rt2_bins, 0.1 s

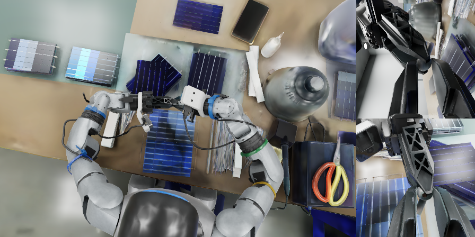R 297 35 123, 6 84 -53, 100 -8 -1, 16. L 297 44 119, 20 -98 -7, -5 6 -100, 14. Camera 141 1 864, 15 3 -99, 19 -98 0

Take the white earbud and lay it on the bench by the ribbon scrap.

0 128 128 128 128 128 128 242 128 128 128 128 128 128 232
